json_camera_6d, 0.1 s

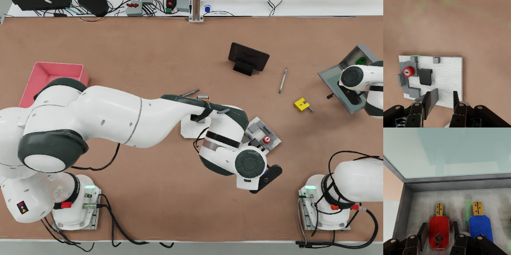R 803 -193 981, 77 -7 64, -37 -86 35, 42. L 216 117 883, 23 9 97, -75 65 12, 36. Camera 1036, 0 -36 -93
{"right": {"position": [0.803, -0.193, 0.981], "rotation": [-0.521, 0.506, 0.687, -0.370, -0.860, 0.352], "gripper": 0.042}, "left": {"position": [0.216, 0.117, 0.883], "rotation": [0.623, 0.753, -0.212, -0.749, 0.652, 0.116], "gripper": 0.036}}

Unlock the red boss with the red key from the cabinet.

{"right": {"position": [0.805, -0.190, 0.980], "rotation": [-0.516, 0.532, 0.672, -0.445, -0.836, 0.321], "gripper": 0.042}, "left": {"position": [0.216, 0.117, 0.883], "rotation": [0.623, 0.753, -0.212, -0.749, 0.652, 0.115], "gripper": 0.036}}
